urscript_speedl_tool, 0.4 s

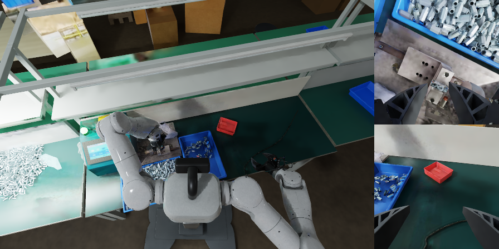R 421 1093 423, -32 56 76, 93 1 38, 80. L -211 1204 542, 1 100 0, -76 1 -65, 41. Camera 1314, -1 85 52, 100 1 0

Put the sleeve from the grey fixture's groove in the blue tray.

speedl(in_tool([0.000, 0.000, 0.000, 0.00, 0.00, 0.00]), a=5) # right
rq_move(0) # right
speedl(in_tool([0.000, -0.001, 0.016, 0.00, -0.01, 0.99]), a=5) # left
rq_move(131) # left
